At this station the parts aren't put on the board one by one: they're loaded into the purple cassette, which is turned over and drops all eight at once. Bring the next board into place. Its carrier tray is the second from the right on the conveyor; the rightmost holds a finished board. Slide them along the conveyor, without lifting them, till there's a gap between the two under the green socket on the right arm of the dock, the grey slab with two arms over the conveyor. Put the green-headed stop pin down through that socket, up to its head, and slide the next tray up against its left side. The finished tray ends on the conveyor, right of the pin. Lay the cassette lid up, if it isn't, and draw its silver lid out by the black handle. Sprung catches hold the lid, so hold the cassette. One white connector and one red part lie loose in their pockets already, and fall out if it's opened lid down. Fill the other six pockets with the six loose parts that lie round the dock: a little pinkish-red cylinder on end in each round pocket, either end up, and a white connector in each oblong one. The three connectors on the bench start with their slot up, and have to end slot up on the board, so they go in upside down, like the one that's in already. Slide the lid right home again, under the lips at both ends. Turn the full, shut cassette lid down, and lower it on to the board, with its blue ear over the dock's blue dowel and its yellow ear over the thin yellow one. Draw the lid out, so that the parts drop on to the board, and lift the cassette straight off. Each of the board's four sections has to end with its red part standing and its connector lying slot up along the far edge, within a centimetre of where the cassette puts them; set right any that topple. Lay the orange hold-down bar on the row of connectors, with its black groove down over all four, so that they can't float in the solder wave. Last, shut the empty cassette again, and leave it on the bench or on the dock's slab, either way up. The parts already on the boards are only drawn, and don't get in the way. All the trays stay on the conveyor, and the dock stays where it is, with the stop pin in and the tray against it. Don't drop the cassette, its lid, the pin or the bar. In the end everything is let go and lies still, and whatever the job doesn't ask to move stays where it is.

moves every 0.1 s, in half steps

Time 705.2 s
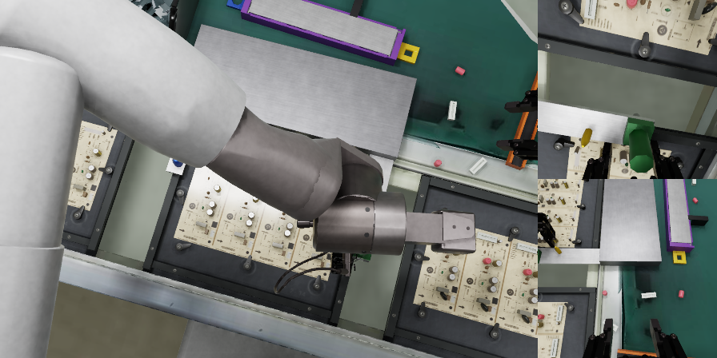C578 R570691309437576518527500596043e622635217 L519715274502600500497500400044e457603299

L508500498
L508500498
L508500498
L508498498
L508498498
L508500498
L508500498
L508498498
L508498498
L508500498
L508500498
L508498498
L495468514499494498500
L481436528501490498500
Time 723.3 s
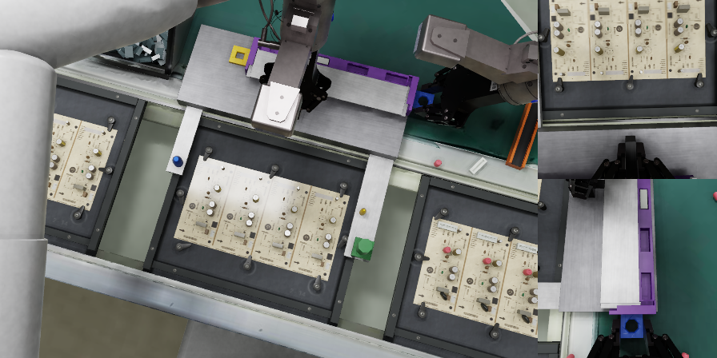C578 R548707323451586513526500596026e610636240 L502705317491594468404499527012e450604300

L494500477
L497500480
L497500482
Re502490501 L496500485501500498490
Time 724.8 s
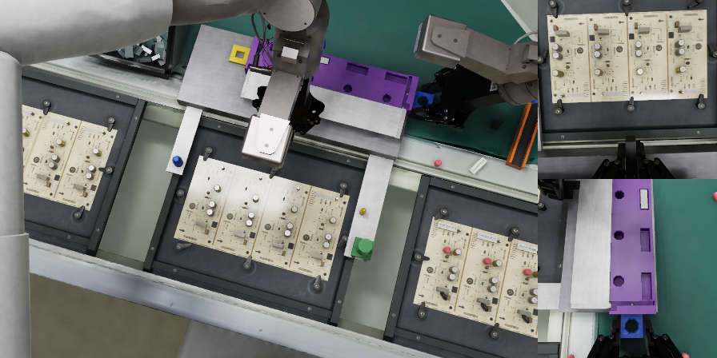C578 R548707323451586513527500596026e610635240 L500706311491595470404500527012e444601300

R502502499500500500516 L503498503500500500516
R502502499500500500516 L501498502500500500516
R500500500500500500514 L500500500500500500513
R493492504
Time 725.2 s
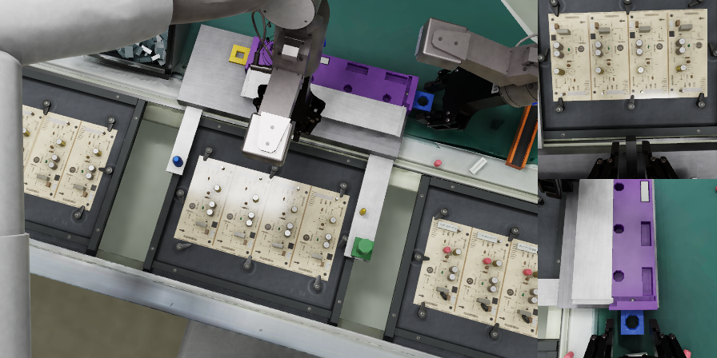C578 R550709323452587513527500596040e610634240 L500705311492595470404500527026e444601300

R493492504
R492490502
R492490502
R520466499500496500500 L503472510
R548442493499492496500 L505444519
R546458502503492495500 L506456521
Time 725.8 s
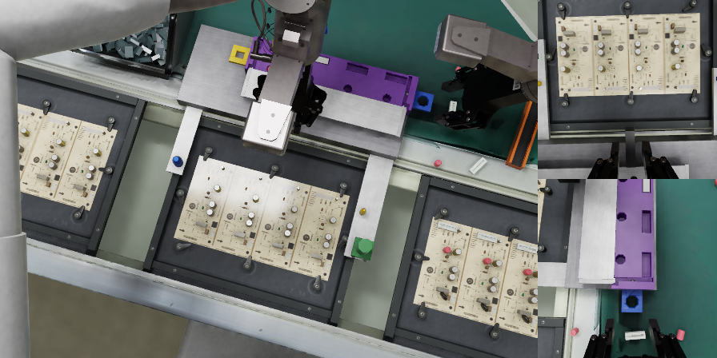C578 R556704322454588511524501597040e612632239 L501699313492595469404500526026e444599299

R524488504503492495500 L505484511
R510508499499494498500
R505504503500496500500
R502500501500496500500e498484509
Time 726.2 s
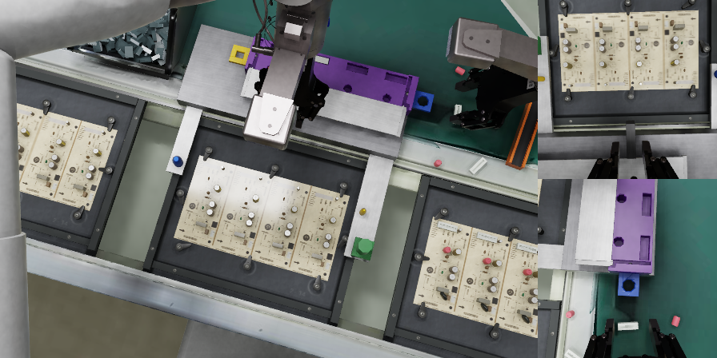C578 R560706321456590509521501598040e612630240 L501698314492595470404500527026e445598299

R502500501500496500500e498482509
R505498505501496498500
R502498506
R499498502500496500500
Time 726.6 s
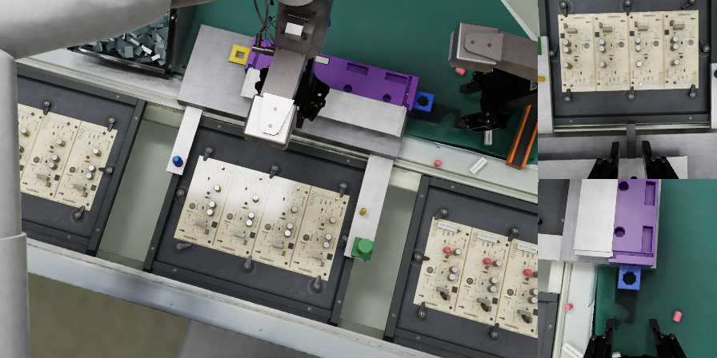C578 R562708321458591507519501598040e612628241 L501698313492595470404500527026e445598299

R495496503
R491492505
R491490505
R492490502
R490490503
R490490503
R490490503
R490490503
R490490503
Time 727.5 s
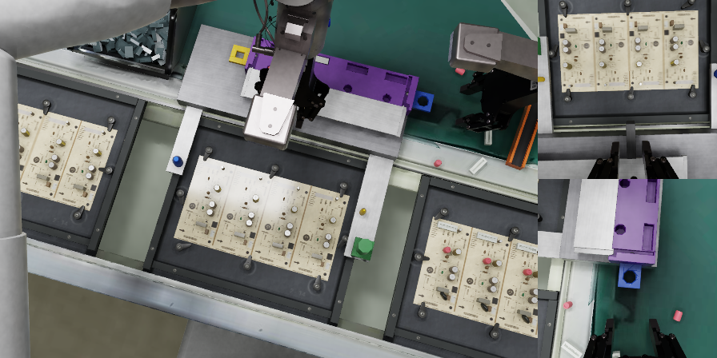C578 R562708321459591507518501598040e612628241 L501698313492595470404500527026e445598299

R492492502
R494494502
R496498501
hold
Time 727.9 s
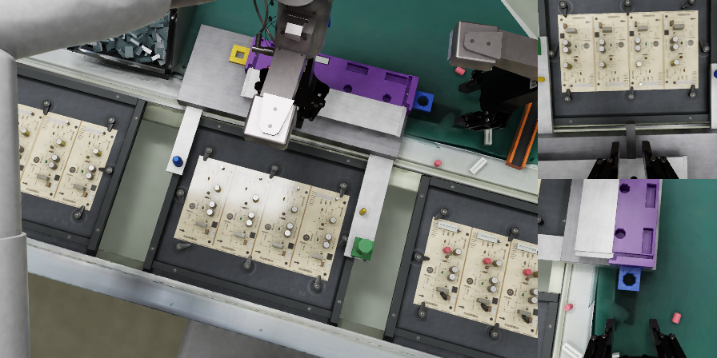C578 R562707321458590507518501598040e612628241 L501698313492595470404500527026e445598299

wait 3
R521492484500496500500 L501496498495492497500
R536486474500492500500 L503492495490486494500
R545484474502492499500 L500492500491484496500
R536488478502494499500 L501494502493486498500
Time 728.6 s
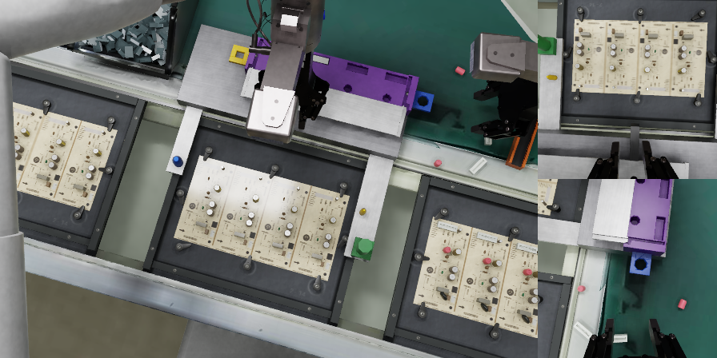C578 R566705318457590505513500599040e615627238 L502697312496593464402504520026e443598299

R524492483 L501496502495490497500
R519502487499498498500e509480494 L498496501495490497500
R515510488500496500500e506480498 L500494500495488497500
R518512491 L500494500495490497500
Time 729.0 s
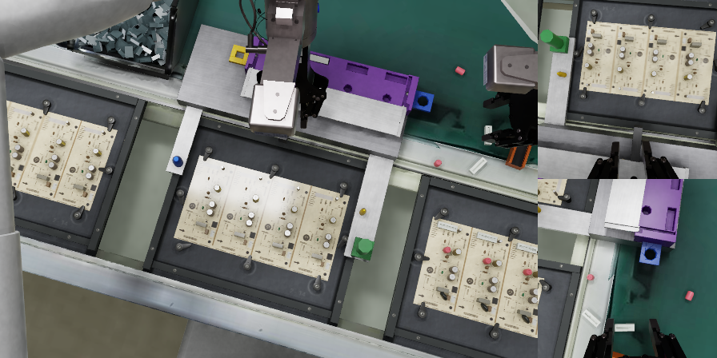C578 R570705314456590504510500599040e617624235 L503696312502592460401507512026e442598299

R519510493 L501496502495492497500
R515508494499498498500 L499496502495492497500
R514510492 L498496501496492499500
R512510491 L500496500496492499500
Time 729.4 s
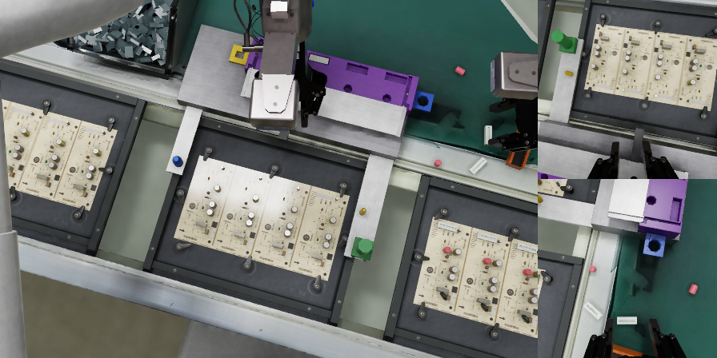C578 R572706313457590504509500600040e617623235 L503695312505590457401508506026e441599299

R512510491 L501498502496492499500
R507508494e501488502
R503504497e499486504
R504500501
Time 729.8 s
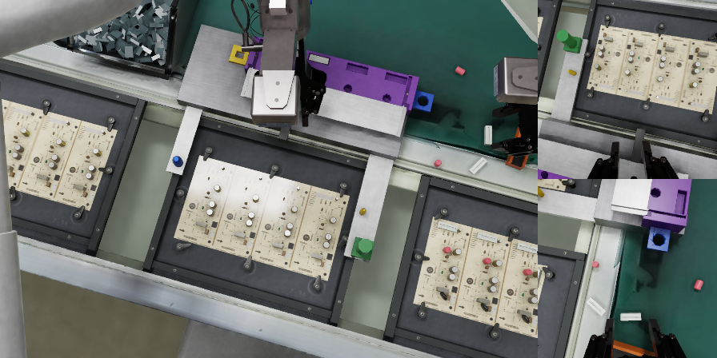C578 R573707312457590504509500600040e618622234 L503695312506589456400509504026e440599299

hold
hold
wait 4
R494510500 L503492495493486496500
R487522499 L506484492483474492500
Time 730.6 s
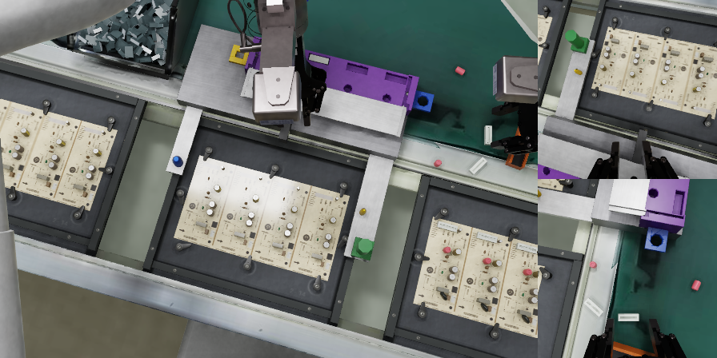C578 R573708313457590504509499600040e617622235 L504694311511587453401511496026e439600299

R485530498 L505482495479468491500
R489530497 L505484495479468491500
R493520498498498501494 L505484495481468491500
R499512496498498501494 L506484492481468491500
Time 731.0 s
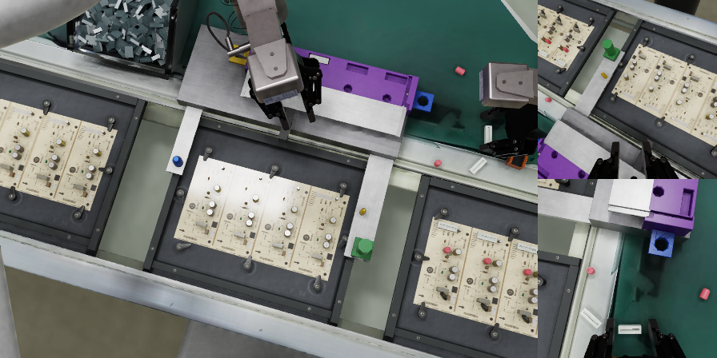C578 R571712313457590504509500600037e616624236 L505690310529578445405515471026e432601299

R501506498500500500487 L508482492479468491500
R501504496500500500487e501488504 L506482492479468491500
R499474496500500500487e506476498 L506482492479468491500
R501440498500498500487 L506482490478468489500
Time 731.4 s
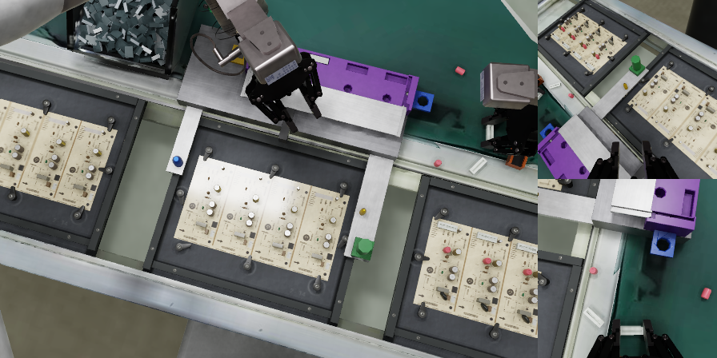C578 R571709312457590503508501600026e617622235 L507686309548567443416515448026e423603297

R489430497508500508487 L506484490479468491500e446520485
R480438495514502515494 L506484490479468491500e445522481
R471450485518502522494 L512476491478468489500
R465452485524502527494 L510476491478470489500
